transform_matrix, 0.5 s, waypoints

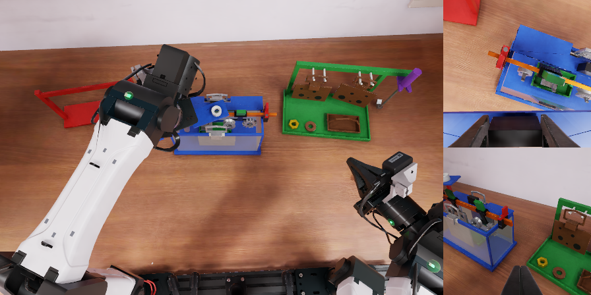R 233 -238 253, 85 48 -21, 49 -87 0, 0. L 359 127 243, 45 7 -89, 30 -95 8, 35. Camera 72 27 797, 35 -1 -94, -4 -100 0
right matrix: 0.180 0.495 0.850 0.233 0.106 -0.869 0.483 -0.238 0.978 0.003 -0.209 0.253; gripper: 0.000
left matrix: 0.842 0.303 0.446 0.359 0.308 -0.949 0.065 0.127 0.443 0.083 -0.893 0.243; gripper: 0.035

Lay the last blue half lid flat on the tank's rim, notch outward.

right matrix: 0.181 0.495 0.850 0.233 0.105 -0.869 0.484 -0.238 0.978 0.002 -0.209 0.252
left matrix: 0.858 -0.041 0.512 0.382 0.014 -0.995 -0.104 0.031 0.514 0.096 -0.853 0.249; gripper: 0.000
